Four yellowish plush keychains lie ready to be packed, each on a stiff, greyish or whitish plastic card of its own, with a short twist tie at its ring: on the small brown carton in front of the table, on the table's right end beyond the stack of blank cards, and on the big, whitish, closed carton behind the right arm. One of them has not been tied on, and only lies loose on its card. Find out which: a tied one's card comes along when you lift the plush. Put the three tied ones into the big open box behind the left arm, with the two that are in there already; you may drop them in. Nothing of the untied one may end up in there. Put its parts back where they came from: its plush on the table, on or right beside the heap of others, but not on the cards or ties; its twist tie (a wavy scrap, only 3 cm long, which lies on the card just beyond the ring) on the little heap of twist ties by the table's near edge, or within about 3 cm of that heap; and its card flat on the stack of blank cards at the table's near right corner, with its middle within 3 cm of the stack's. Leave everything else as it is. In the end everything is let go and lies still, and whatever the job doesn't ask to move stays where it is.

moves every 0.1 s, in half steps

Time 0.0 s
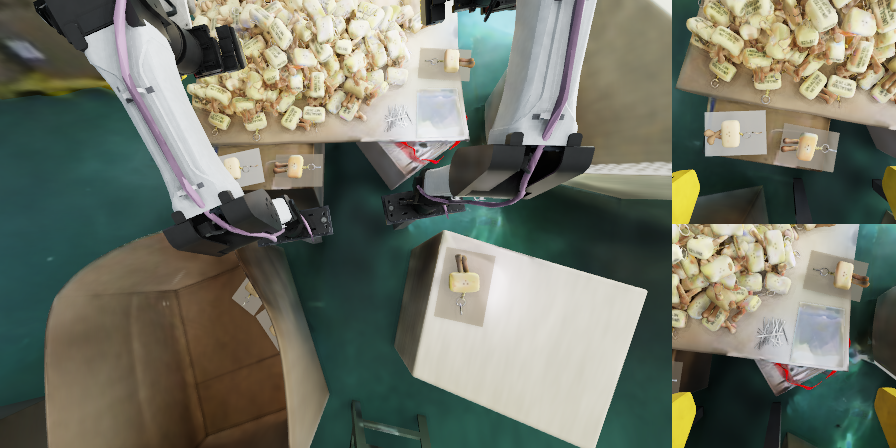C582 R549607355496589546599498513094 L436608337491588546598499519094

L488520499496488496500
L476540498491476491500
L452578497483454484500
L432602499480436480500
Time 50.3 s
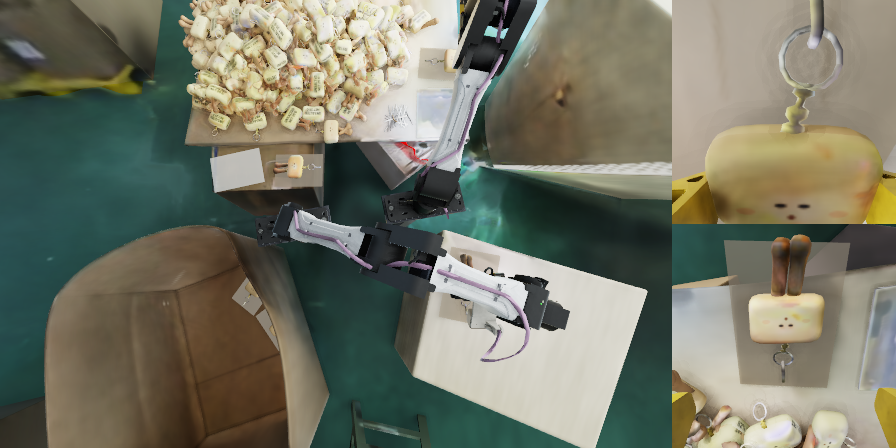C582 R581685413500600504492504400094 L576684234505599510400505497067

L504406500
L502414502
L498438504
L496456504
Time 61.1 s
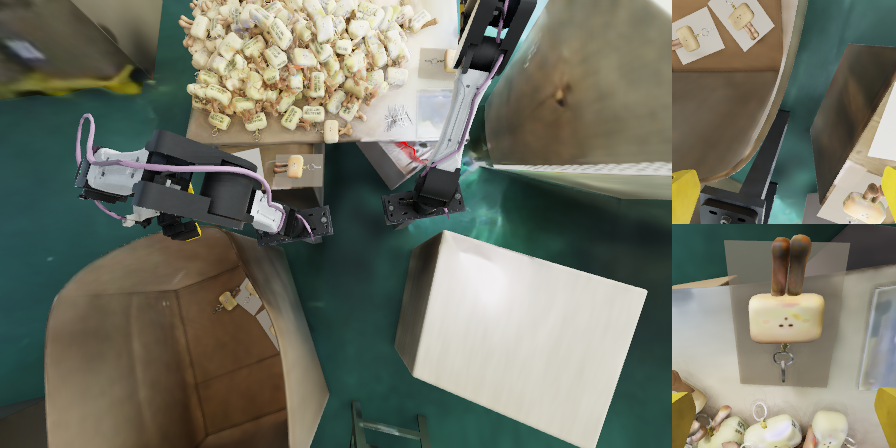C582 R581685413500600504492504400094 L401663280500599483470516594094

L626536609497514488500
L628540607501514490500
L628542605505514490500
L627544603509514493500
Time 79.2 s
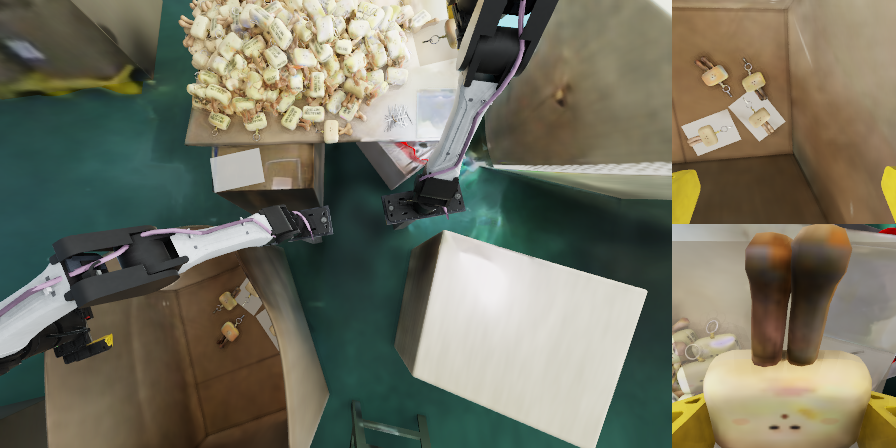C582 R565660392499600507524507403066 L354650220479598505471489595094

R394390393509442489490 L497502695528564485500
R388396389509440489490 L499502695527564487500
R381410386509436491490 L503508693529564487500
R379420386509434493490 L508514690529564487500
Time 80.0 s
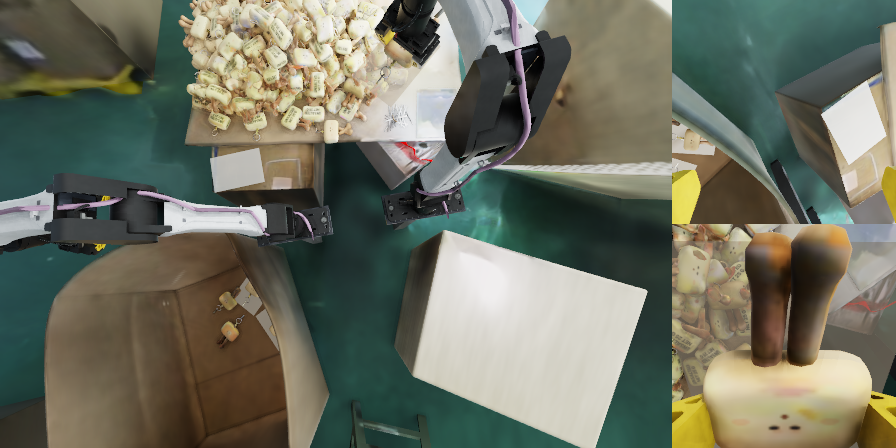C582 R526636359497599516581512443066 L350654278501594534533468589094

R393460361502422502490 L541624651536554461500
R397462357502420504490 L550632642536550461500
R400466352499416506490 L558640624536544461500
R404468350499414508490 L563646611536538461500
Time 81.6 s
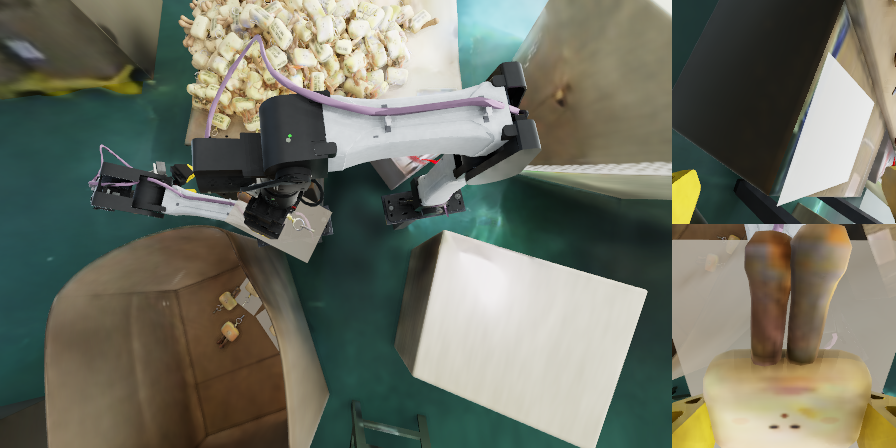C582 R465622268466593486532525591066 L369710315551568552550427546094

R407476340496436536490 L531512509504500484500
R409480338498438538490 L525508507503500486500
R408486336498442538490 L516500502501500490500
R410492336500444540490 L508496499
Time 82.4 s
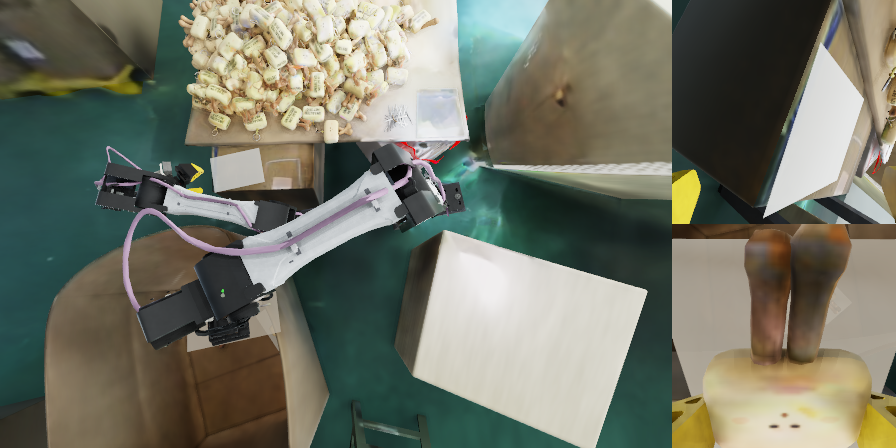C582 R440632223458586470473520594066 L372711316556564553545423545094

R439496408499472534490
R446494416497476532490
R452498419497476530490
R452502417497478530490
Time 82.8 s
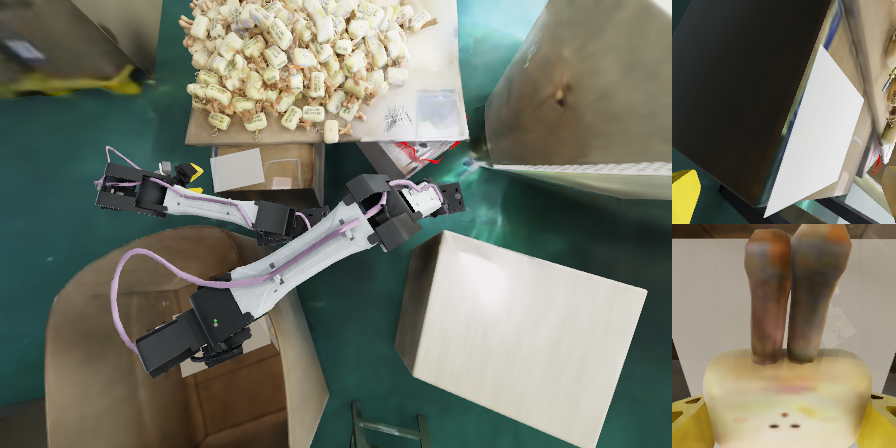C582 R432638212454583467461514591066 L372711316556564553545423545094

R456508417499478528490
R456510417499478528490
R458512417497478528490
R460512418497478528490
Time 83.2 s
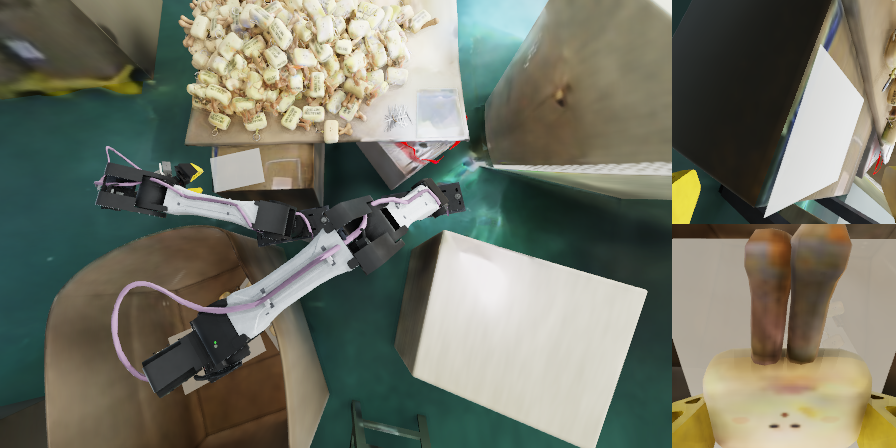C582 R427645203452581466452509587066 L372711316556564553545423545094

R464514420497478528490
R464516418497478528490
R471512425495480526490
R473506431495482526490
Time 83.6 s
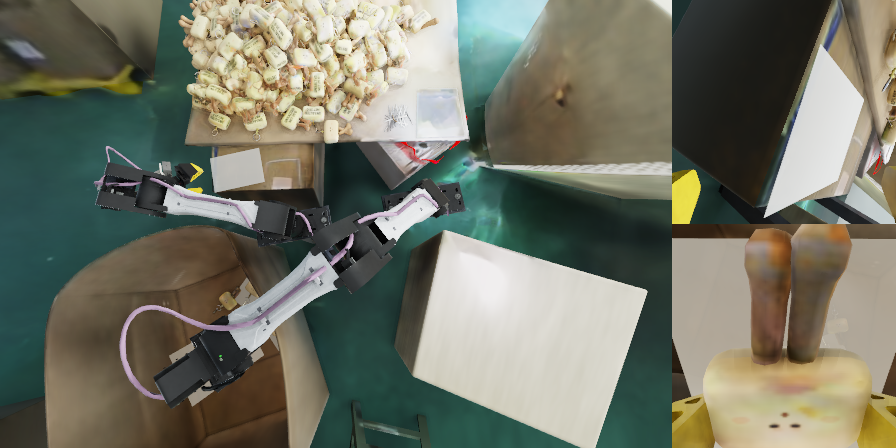C582 R423655194450579464443501582066 L372711316556564553545423545094

R481488450494488522529
R484470462490492519529
R487460471488494515519
R488460475489496513500
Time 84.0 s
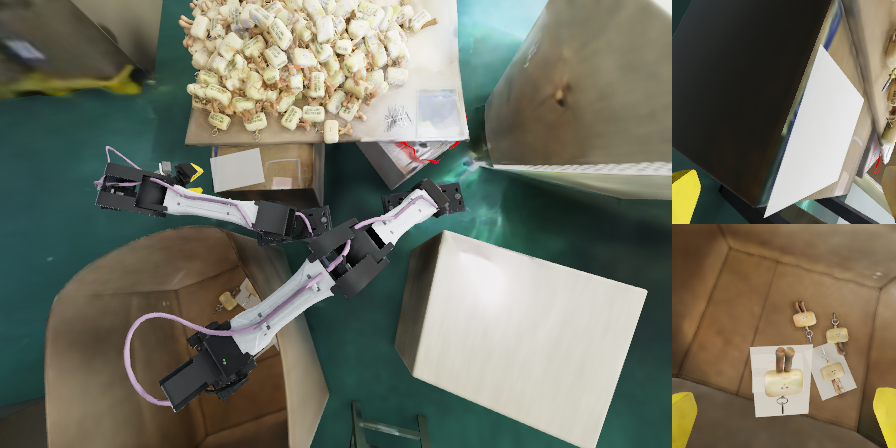C582 R422657191448577463441499581093 L372711316556564553545423545094

R492464477491496511500
R494470479491496509500
R498474482493496507500
R500480484495496506500
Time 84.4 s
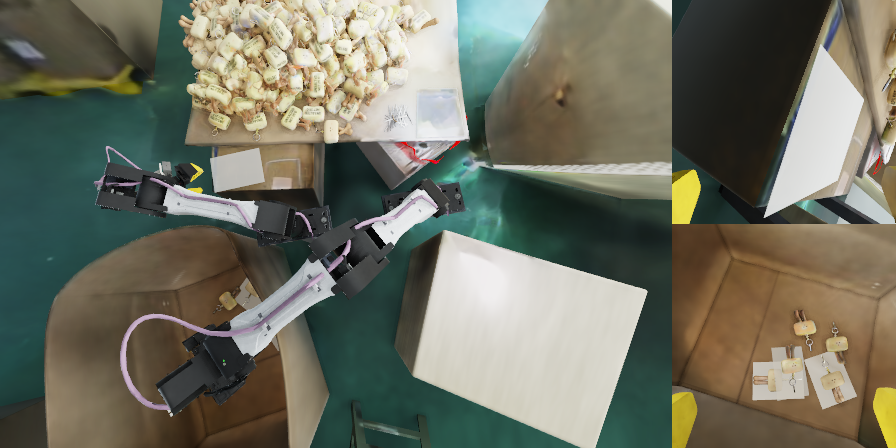C582 R420655189445574461440499580093 L372711316556564553545423545094

R501484488496498504500
R501490494
R502496500
R502498504
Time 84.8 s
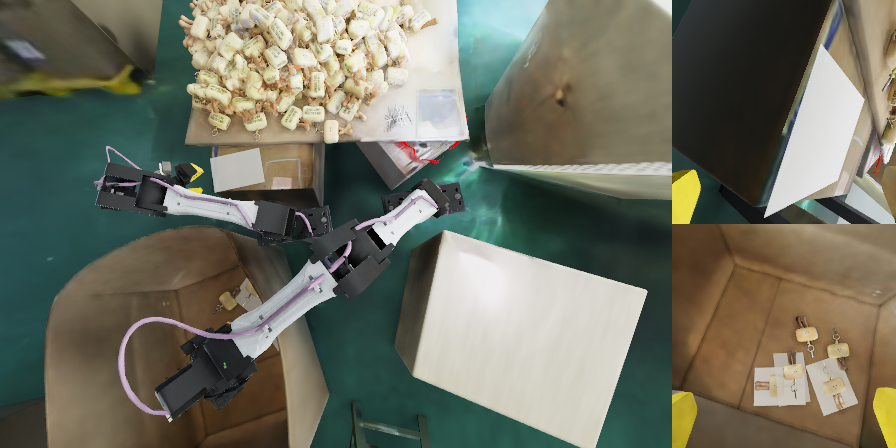C582 R420653188444573459440499580093 L372711316556564553545423545094

R502498502
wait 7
L504512500500500502500
L510526503502500504500
L518534502
L524536502
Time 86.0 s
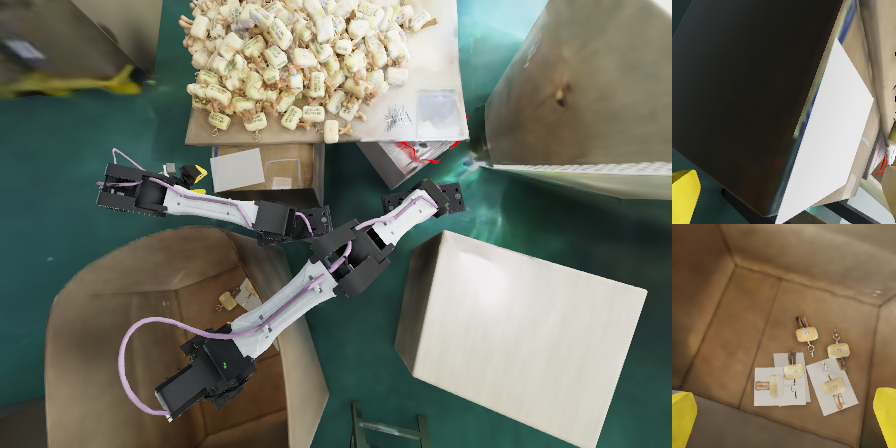C582 R420653188445573459440499580093 L374715315556564553546423545094

L522534504
L520532506
L521530508
L523528508500498500500
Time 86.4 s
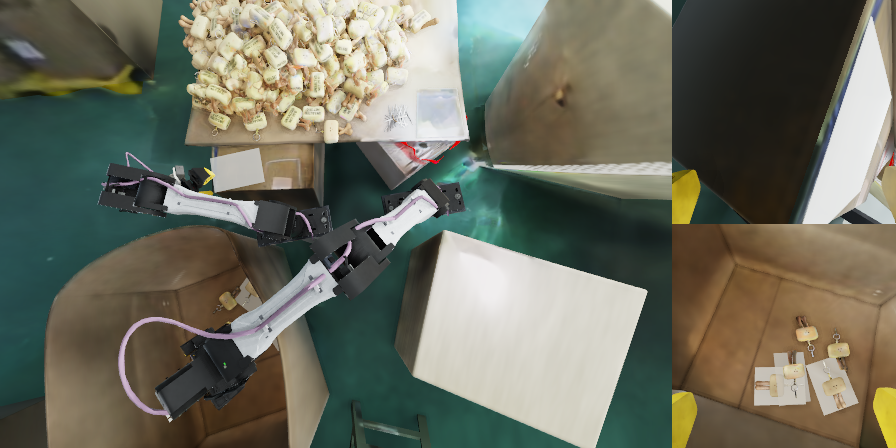C582 R420653188445573459440499580093 L378720315556564553546423545094

L519526508
L511524507
L507524507
L510524505
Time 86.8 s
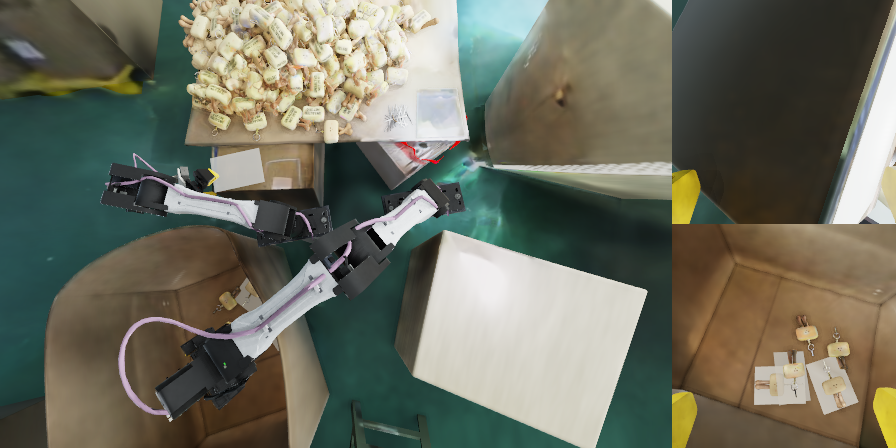C582 R420654188445573459440499580093 L379724316555565553547424545094

L510522505
L508520505
L504512504
L500508504
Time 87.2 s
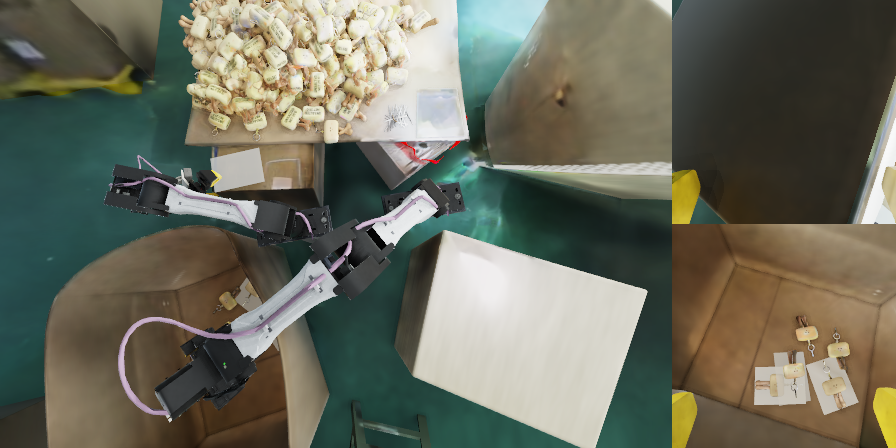C582 R420653188445573459440499580093 L380726315556564553545423546094

L499506506
L499506506
L499506506
L499506506
L499506506
L499506506
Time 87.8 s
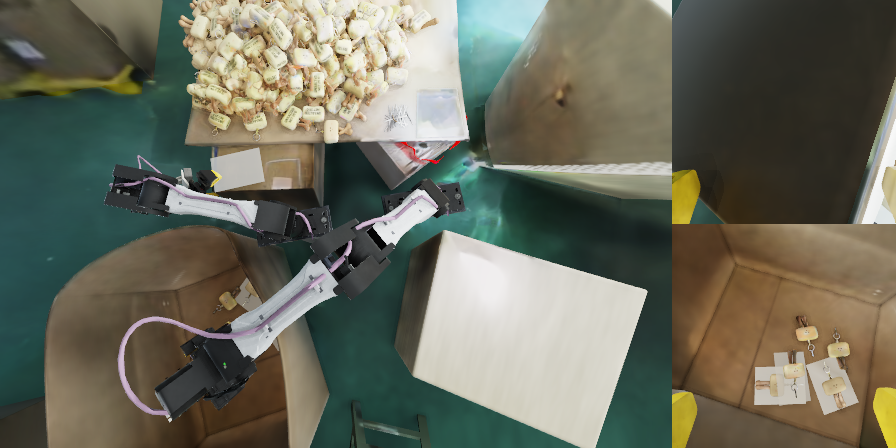C582 R420653188445573459440499580093 L380726315556564553545423545094

L500506504
L500506504
L500506502
L500506502
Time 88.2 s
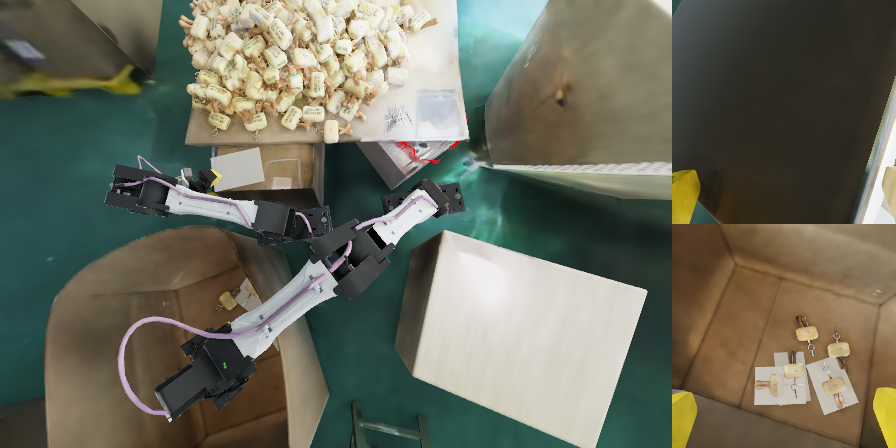C582 R420653188445573459440499580093 L380726316556563554545423545094

L500506500
L500506500
L500506500
L500504500
L502504500
L502504498
L502504498
hold
L502504498
hold
L498502498
L494502495498502498500
L488502495
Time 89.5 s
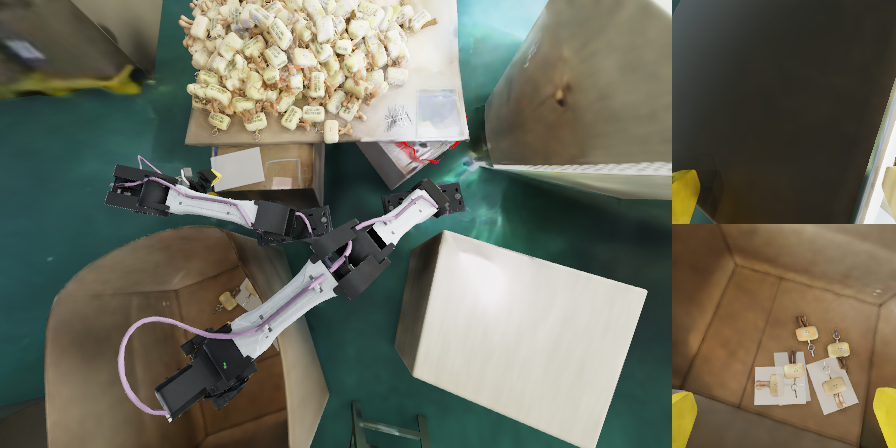C582 R420653188445573459440499580093 L380726316556563554544422545094

L484502494
L478500496
L472500495499502506500
L468500495499502508500
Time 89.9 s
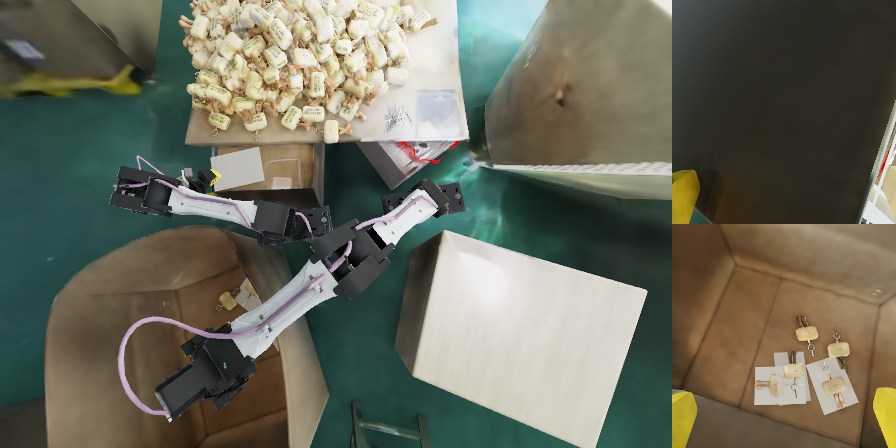C582 R420653188445573459440499580093 L381726316559561553540421546094

L464498494501502510500
L463498492501502510500
L461498490501500510500
L461500490501500512500
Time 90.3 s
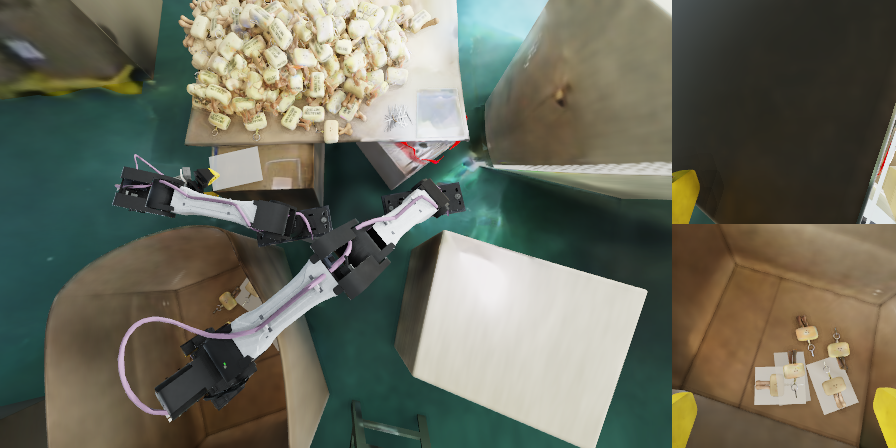C582 R420653188445573459440499580093 L379726317560560553540421545094

L461500490501500512500
L465500491501500512500
L467500491501500512500
L471486491501500512500
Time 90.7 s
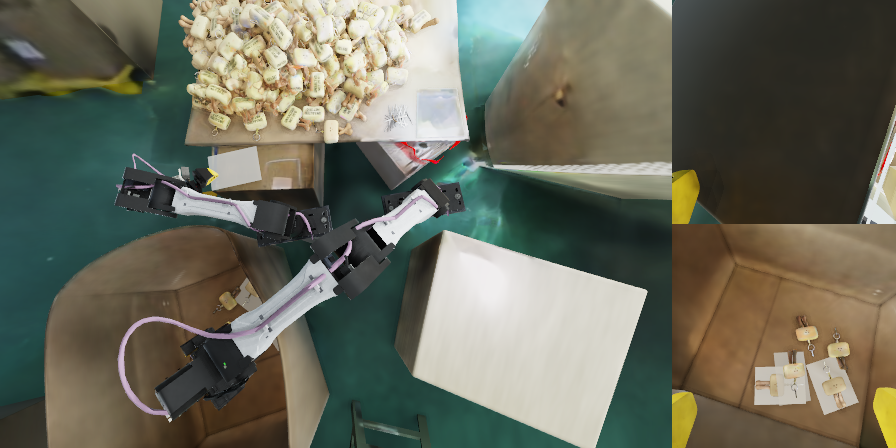C582 R420653188445573459440499580093 L378726317560560553541421545094

L473472491501498510500
L473460493503498508500
L470448495505496507500
L468438499508494505500
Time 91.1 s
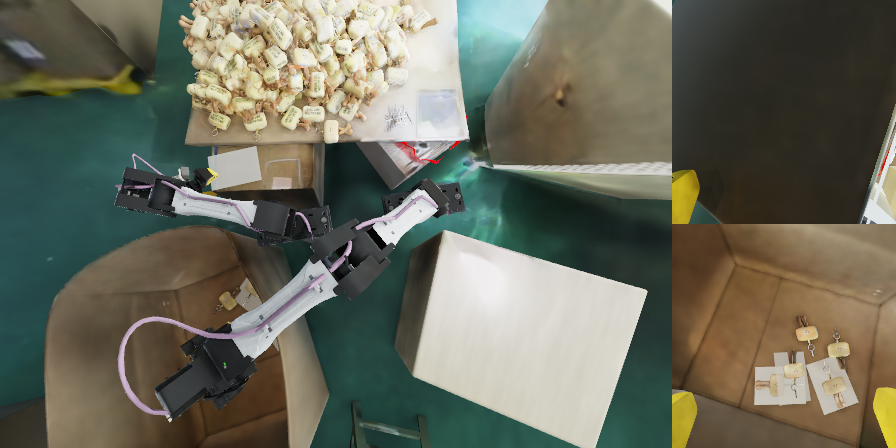C582 R420653188445573459440499580093 L378726317560561553541421545094

L466426501510492503500
L463414504512488501483
L463400506514486499483
L459388508514484497467
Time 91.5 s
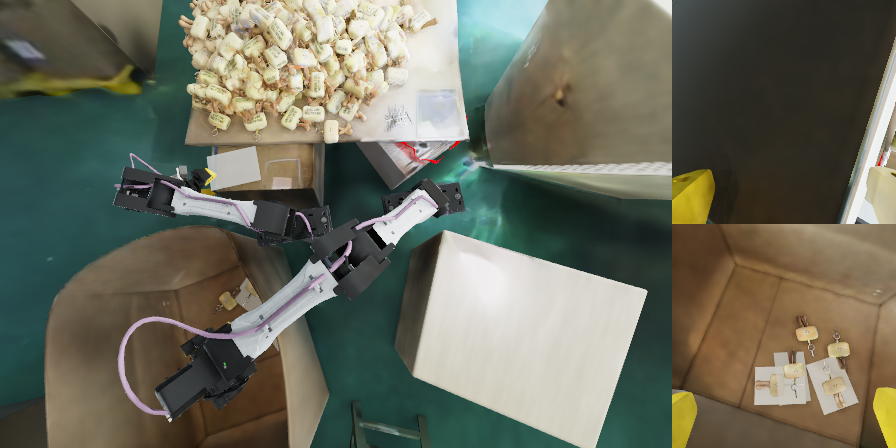C582 R420653188445573459440499580093 L377725318559559555540420544078

L459380508517484496476
L463378506515482493468
L463378504515484493479
L472390501513486493489
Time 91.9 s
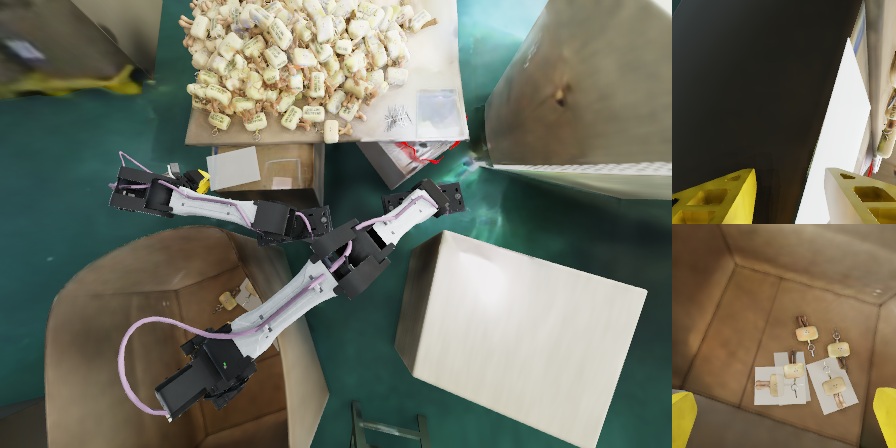C582 R420653188445573459440499580093 L374718320557557559538418542035

L476402500511488493500
L482412498509490493500
L482416496509490495500
L480418496509490495500
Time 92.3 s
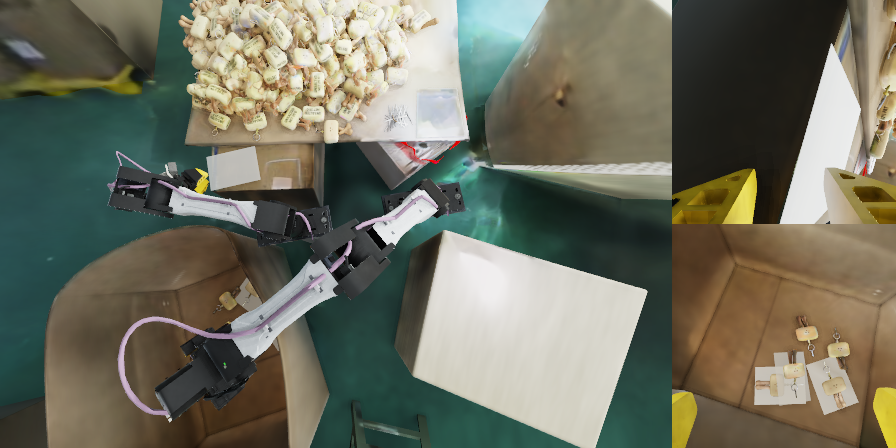C582 R420653188445573459440499580093 L373716320556556561537417542034

L480418496509490495500
L484426494507492495500
L492444497505496494500
L504468500503500494500
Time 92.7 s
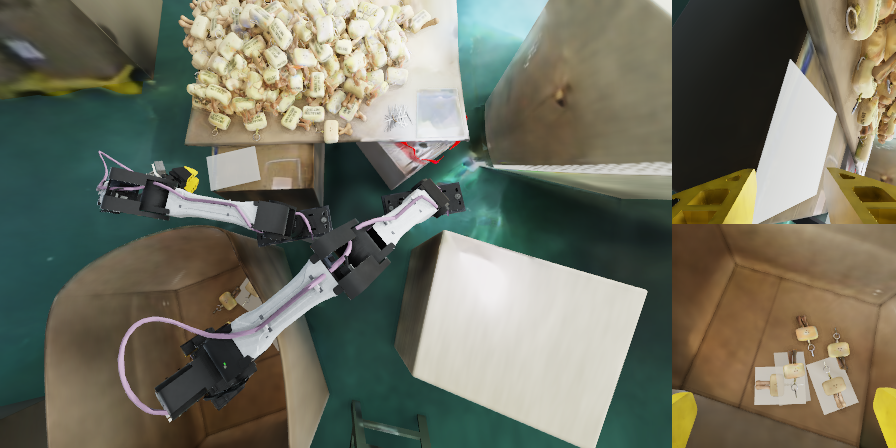C582 R420653188445573459440499580093 L369707320553554565536416541034

L512488501501502492500
L512500499499502494500
L508504499
L504506500
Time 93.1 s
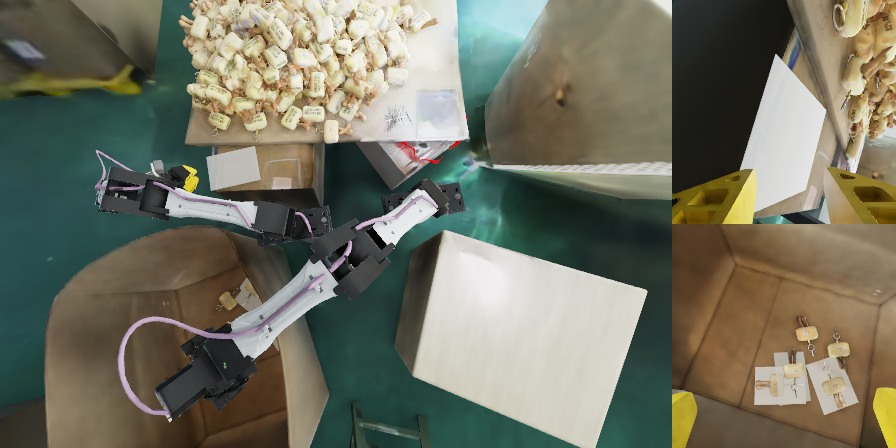C582 R420653188445573459440499580093 L370706320555552565533415540034

L504508500
L504508500
L502508498
L502508498
L502508498
L502508498
L502506498
L502506498
L502506498
L502506498
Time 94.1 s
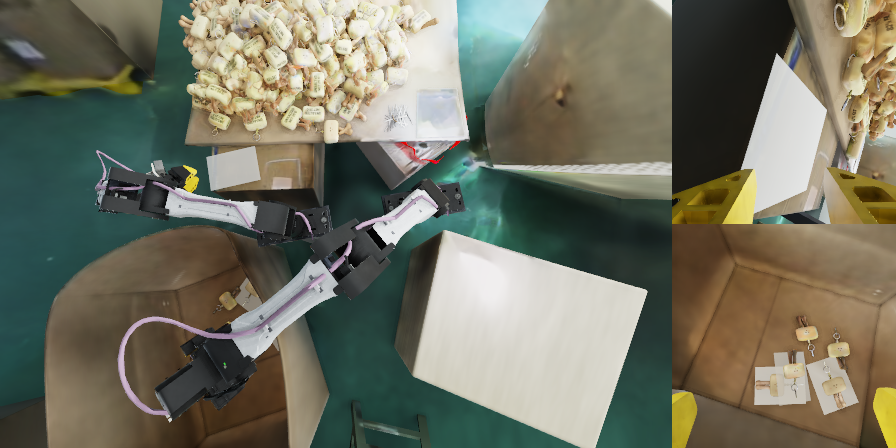C582 R420653188445573459440499580093 L370706320555552565534415540034

L502504498
L502504498
hold
hold
hold
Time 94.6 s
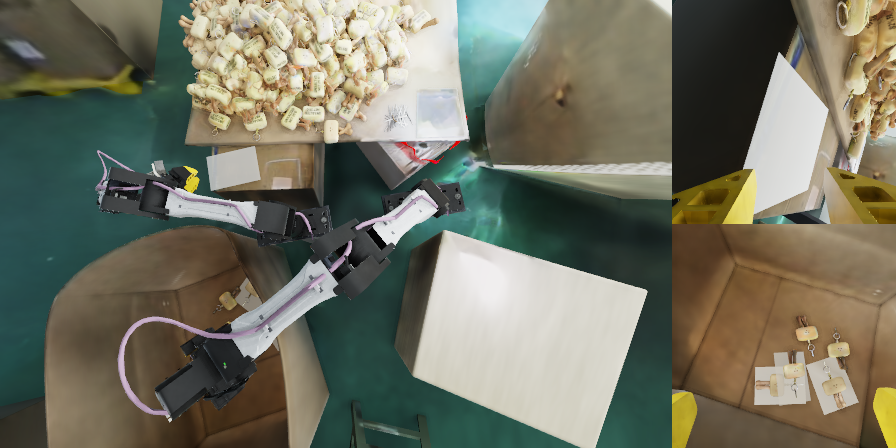C582 R420653188445573459440499580093 L371706319555553565534415540034

L502518496496504504520
L505532494493506509520
L511542493491508509531
L511544491491508511521
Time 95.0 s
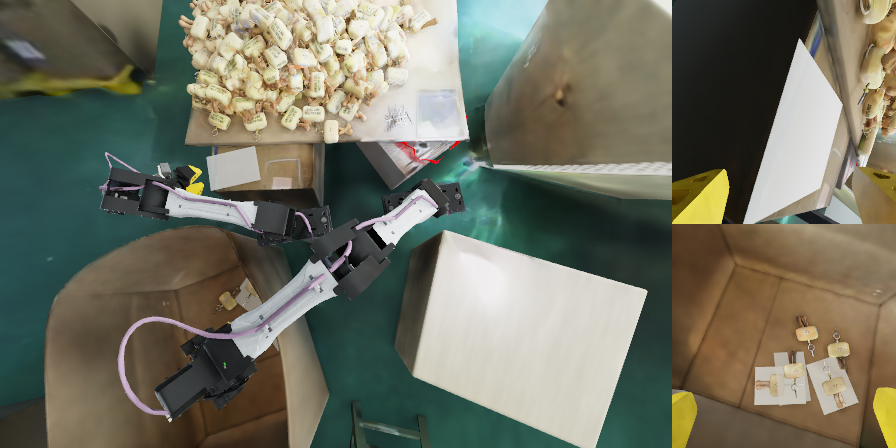C582 R420653188445573459440499580093 L373711318556555562536417542068

L506538497491508511531
L506536501493506511521
L508532503495504512511
L510532503495502510500
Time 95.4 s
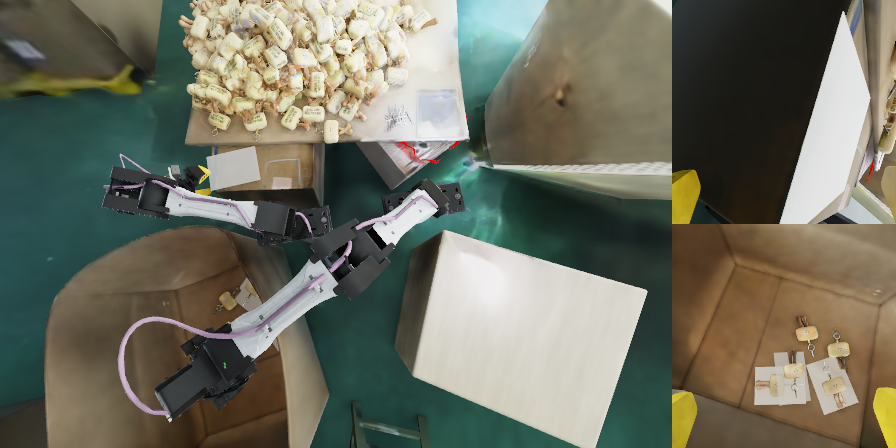C582 R420653188445573459440499580093 L377718317557558558539419543094

L510526505497502508500
L503520506499500508500
L503518508499500506500
L503520506
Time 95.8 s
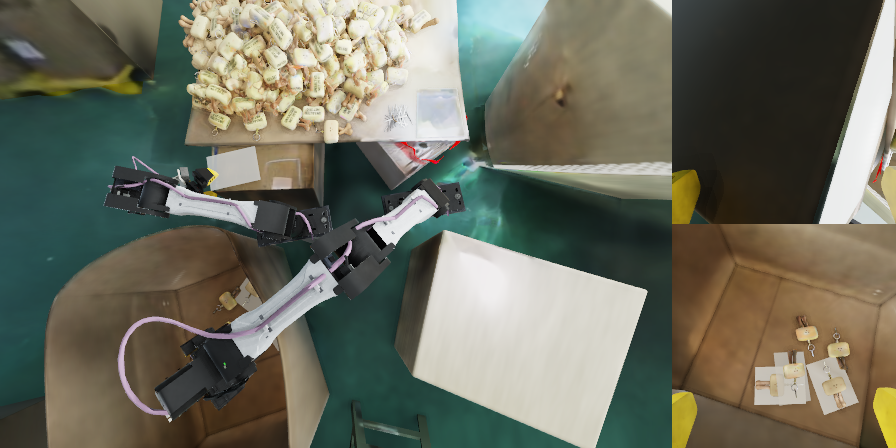C582 R420653188445573459440499580093 L380723317556560557541420544094

L499518506
L499520506
L502522504
L506524503
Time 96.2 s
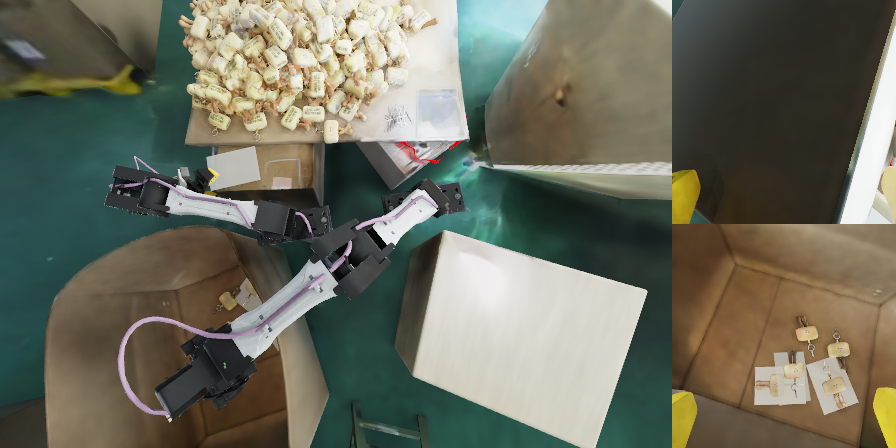C582 R420653188445573459440499580093 L379725317555561557543421543094

L510522503
L510518503
L508514503
L508512503
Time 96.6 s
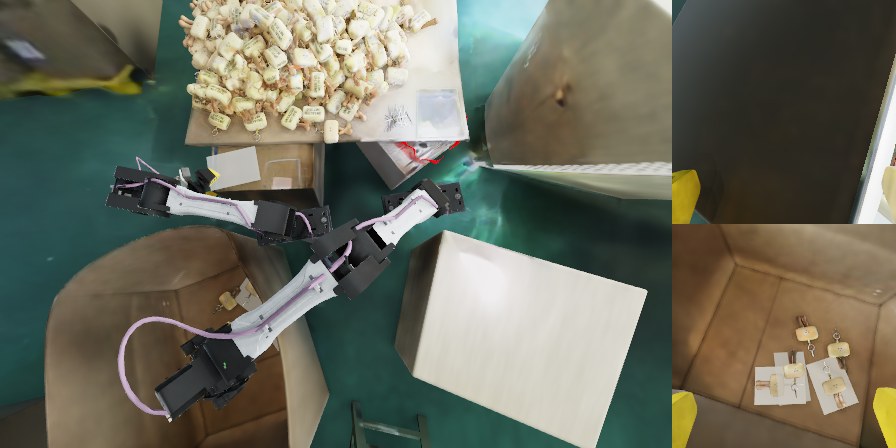C582 R420653188445573459440499580093 L379726317554561557543421543094

L504512500
L498510500
L490508499
L486506499
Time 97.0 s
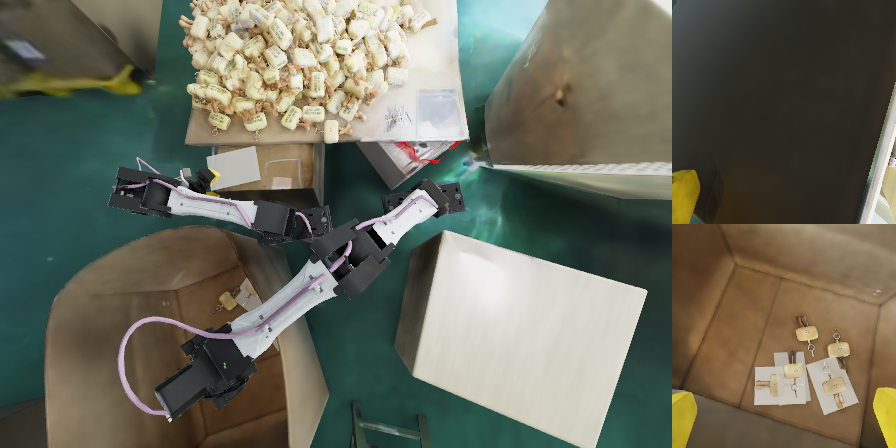C582 R420653188445573459440499580093 L380726317556560557541420544094

L480506498
L476506496
L478506496
L480506494
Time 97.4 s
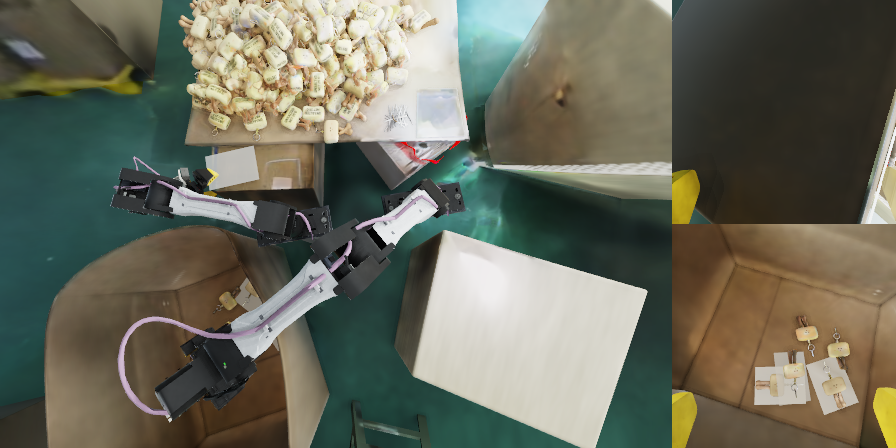C582 R420653188445573459440499580093 L377726318556560557541420544094

L482506494
L482506494
L480506494
L481506492
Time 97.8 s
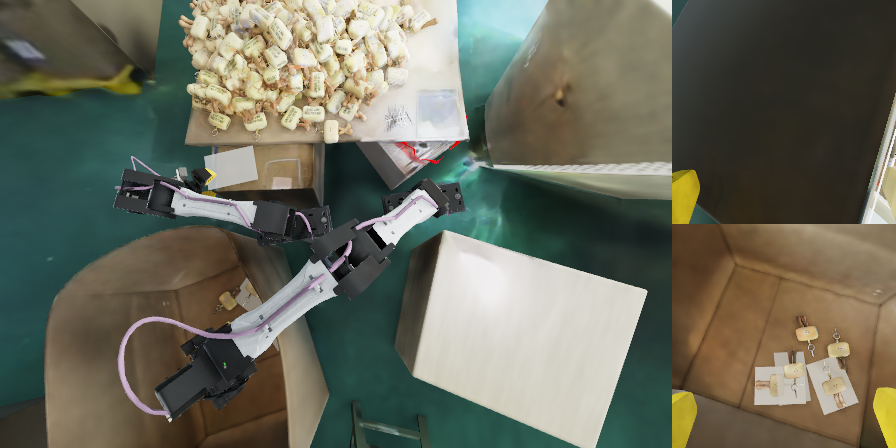C582 R420653188445573459440499580093 L376726318557560557540420544094

L485506492
L489506491
L491506491
L491506491
L487494491
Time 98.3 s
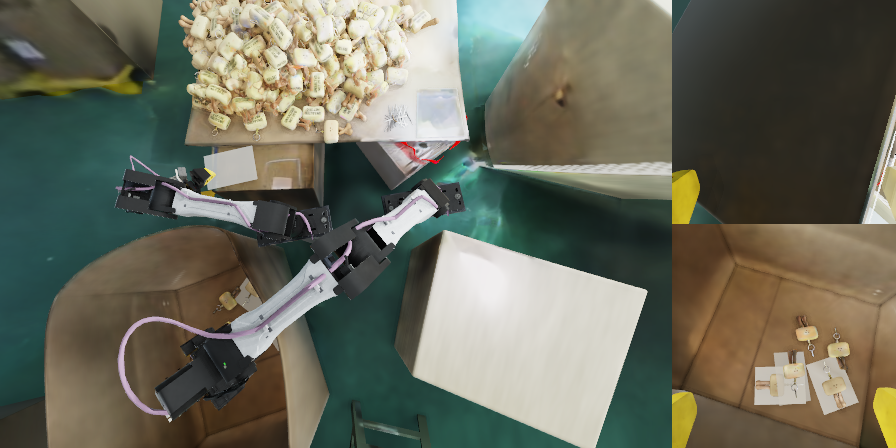C582 R420653188445573459440499580093 L375726318557560557541420544094

L483482490
L479468490502498502500
L481456492502496500500
L480436496506488497500
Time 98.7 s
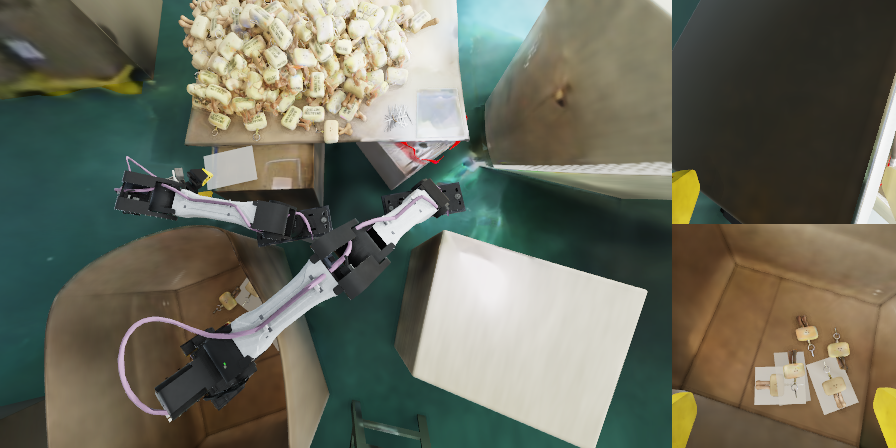C582 R420653188445573459440499580093 L373725317556561557541421544094

L478420500509482495500
L469400505513474493461
L461386510515470495461
L461390512515470495460
